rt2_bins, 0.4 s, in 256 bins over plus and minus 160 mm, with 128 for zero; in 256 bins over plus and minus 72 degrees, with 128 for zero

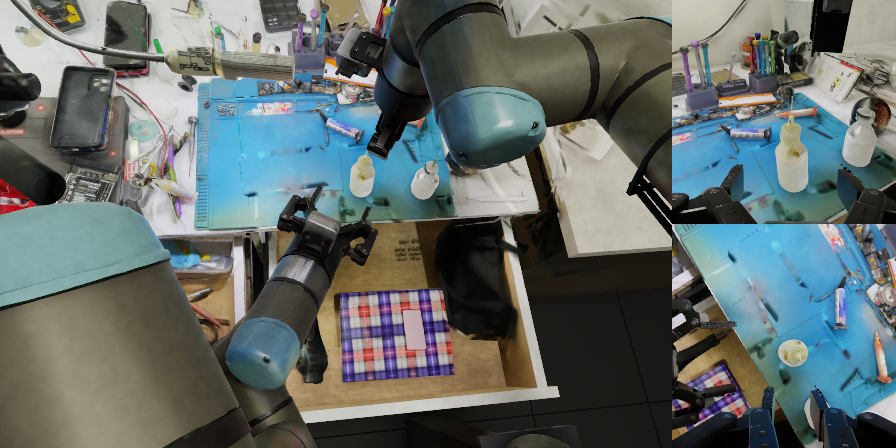R 505 -95 205, 3 2 -100, 85 -52 2, 32. L 454 -34 103, 77 -43 -47, -48 -87 -1, 78. Camera 193 42 776, 32 -9 -94, -9 -99 6

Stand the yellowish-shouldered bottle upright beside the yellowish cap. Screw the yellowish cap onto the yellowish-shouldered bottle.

1 128 128 128 128 128 128 160 128 128 128 128 128 128 28
